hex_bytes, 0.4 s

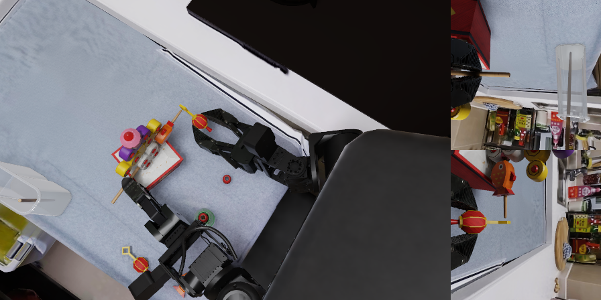R -55 832 254, -77 35 53, 57 -1 82, 30. L -199 805 119, -67 34 66, -29 -94 19, 5. Camera 926, 0 97 22, 100 0 0

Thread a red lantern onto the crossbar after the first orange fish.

7FF7BD7FD800800800FFF800800800800800800FFF
